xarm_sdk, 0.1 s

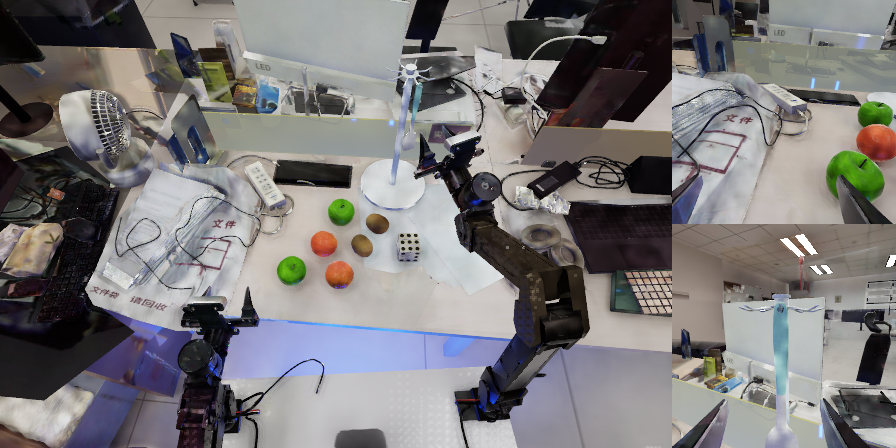R 523 -204 340, 90 33 28, 34 -94 1, 59. L 243 287 160, 99 -6 -11, -6 -100 2, 88. Camera -82 30 934, 54 0 -84, -4 -100 -3
right.set_servo_cartesian([523.2, -204.3, 339.7, 2.1, -73.9, -162.0])
right.set_gripper_position(572)
left.set_servo_cartesian([243.2, 286.9, 159.5, 168.6, -83.6, 8.2])
left.set_gripper_position(850)

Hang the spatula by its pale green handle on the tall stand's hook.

right.set_servo_cartesian([522.2, -204.5, 342.0, 2.2, -73.6, -162.0])
right.set_gripper_position(583)
left.set_servo_cartesian([243.2, 287.0, 159.6, 168.6, -83.6, 8.2])
